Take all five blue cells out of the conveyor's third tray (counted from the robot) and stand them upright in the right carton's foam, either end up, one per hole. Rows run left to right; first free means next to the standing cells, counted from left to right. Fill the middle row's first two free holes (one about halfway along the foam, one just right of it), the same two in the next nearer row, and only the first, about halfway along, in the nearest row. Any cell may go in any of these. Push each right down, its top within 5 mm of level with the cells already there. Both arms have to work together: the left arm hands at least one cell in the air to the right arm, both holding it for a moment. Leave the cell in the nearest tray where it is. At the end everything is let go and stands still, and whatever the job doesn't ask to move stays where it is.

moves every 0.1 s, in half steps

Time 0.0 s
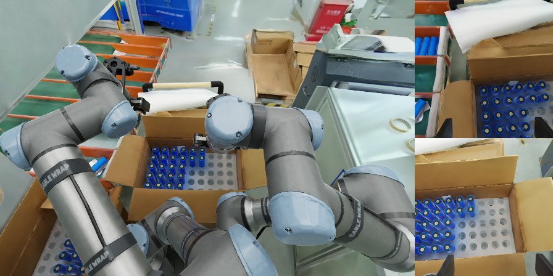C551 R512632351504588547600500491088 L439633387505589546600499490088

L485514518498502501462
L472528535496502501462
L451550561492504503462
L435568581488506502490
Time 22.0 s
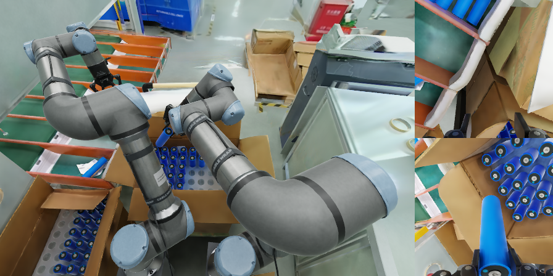C551 R466665387440579485573545448035 L392680454522595477590489541051

R603596388466518450490 L356640621536570519500
R603596388466518450490 L354644618536570519500
R600594392467516452490 L355648613534568518500
R599592394469516453490 L356650611534568518500
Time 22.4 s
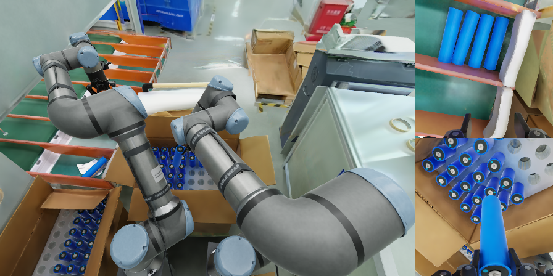C551 R479678373457587476575519437035 L372699470508599489599493508051

R582594411474514462490 L367662598529560517500
R566596427478512467490 L377674586526552514500
R542602450484508478490 L401688562518536511500
R523606469491504486490 L419700541511524507500
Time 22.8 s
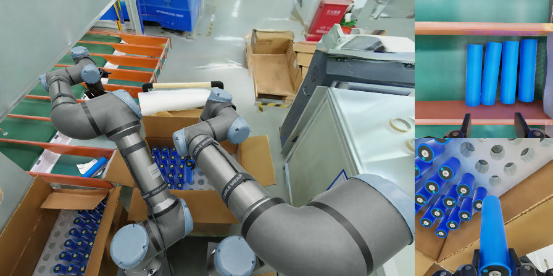C551 R486688365467589470574505433035 L360717480502600498599498489051

R509608484495502491490 L438688523504512488500
R500610494 L451672511498506469500
R495602498 L464636506495502455500
R494592500 L470602504493500448500
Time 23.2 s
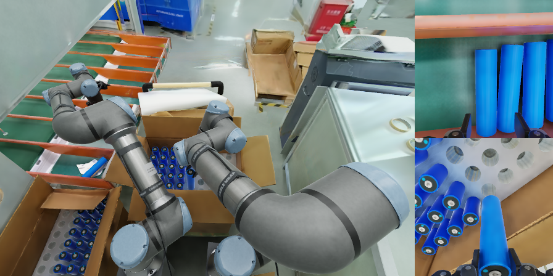C551 R487702363469590469574502432035 L353740482514599497598486485051

R494572502 L479570501494500451500
R496554501 L485546499495500460500
R498534501 L491528499497500473500
R498520501 L495516498499500484500
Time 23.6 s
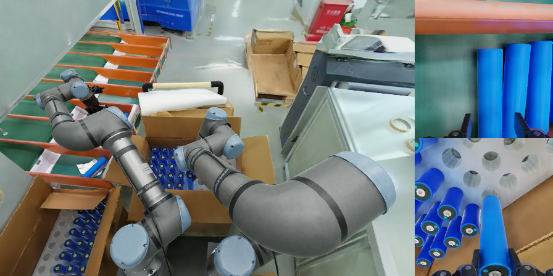C551 R486708364469590469574502432035 L351745482528596495595471485051

R498512501 L497508499499500492500
R498506501 L497506499
hold
hold
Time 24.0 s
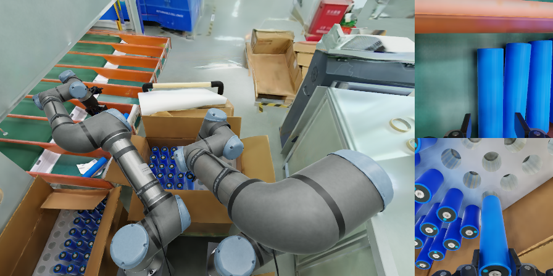C551 R486709364469590469574502432035 L351745482531595495594469485051

hold
hold
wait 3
R501506502 L503506501500500500490
R499512503 L504512501500500500490
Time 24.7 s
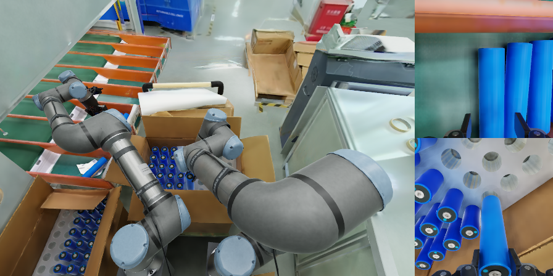C551 R486709364469590469574502432035 L351746482531595495594469485051

R499518504 L506520500500500500490
R499520504 L510526499
R499522503 L510530499
R501520502 L513530500
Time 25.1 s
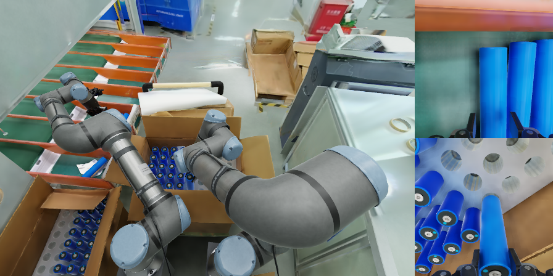C551 R486711364469590469574502432035 L351749482531595495594469485041

R500520500 L513526500
R500520500 L511524501
R500522500 L510520499
R500524500 L508518499
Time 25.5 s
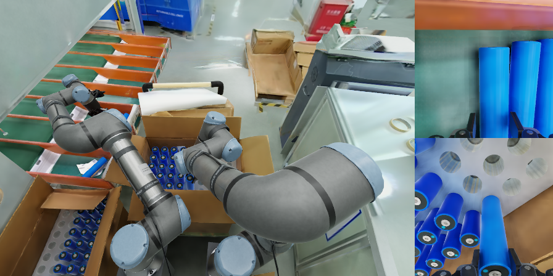C551 R486714364469590469574502432035 L352752482531595495594469485041

R500528500 L506512500
R500530500 L506508500
R500532500 L504504501
R502532499 L504502501
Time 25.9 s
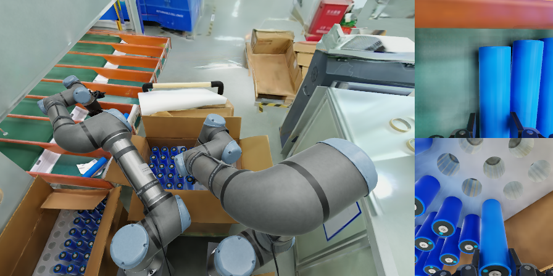C551 R486717364469590469574502432035 L353753481531595495594469485041

R502532499 L504500501
R502532499 L503498501
R500532500 L503498501
R500532500
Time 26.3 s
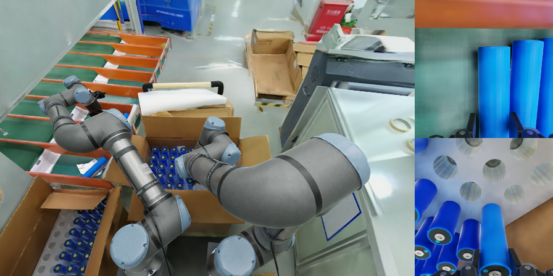C551 R486721364469590469574502432035 L353753481531595495594469485041

R500532500
R500532500
R500534500
R500534500
